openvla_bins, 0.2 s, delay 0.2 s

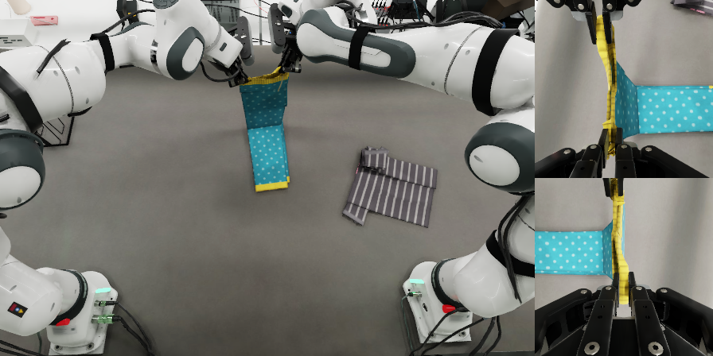R 45 -326 946, -32 28 90, -12 -96 25, 12. L -71 -297 955, 36 19 91, 12 96 -25, 12. Camera 1043, 1 -39 -92

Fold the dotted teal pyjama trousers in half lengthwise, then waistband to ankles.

131 145 126 133 126 129 1 131 144 125 133 128 128 0
